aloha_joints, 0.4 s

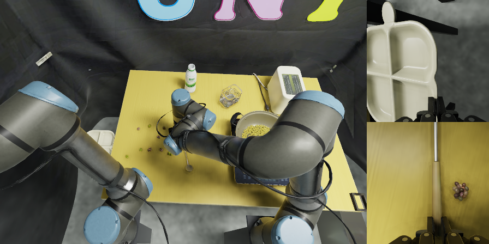R joints -37 -117 -106 -51 92 219, 432 66 16, -11 -3 -99, -24 97 0, 12. L joints -30 -117 -111 -68 73 242, 397 574 -7, 1 -50 -86, -2 86 -50, 5. Camera -37 54 986, 50 1 -87, 5 -100 2
[-0.531, -2.044, -1.934, -1.194, 1.278, 4.219, 0.06, -0.652, -2.044, -1.855, -0.893, 1.611, 3.815, 0.13]

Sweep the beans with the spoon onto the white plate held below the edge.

[-0.531, -2.044, -1.934, -1.194, 1.278, 4.219, 0.00, -0.616, -2.064, -1.818, -0.902, 1.616, 3.832, 0.00]
